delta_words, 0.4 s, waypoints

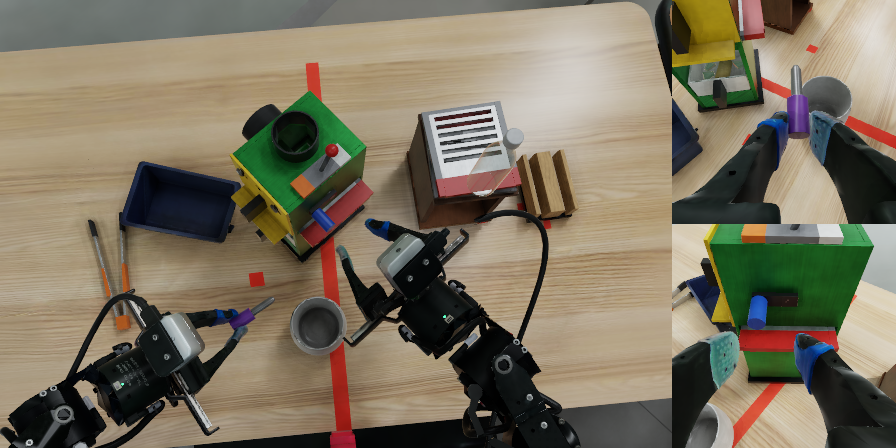R 23 623 156, -64 30 71, 74 -3 68, 35. L -109 650 66, 72 47 52, 57 3 -82, 13. Camera 813, 0 96 26, 100 0 0

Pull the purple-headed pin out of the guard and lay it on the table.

R left 5 down 1 near 4 ccw 1 tipleft 1 close 1 L right 20 down 32 near 47 tipnear 2 cw 4 close 13
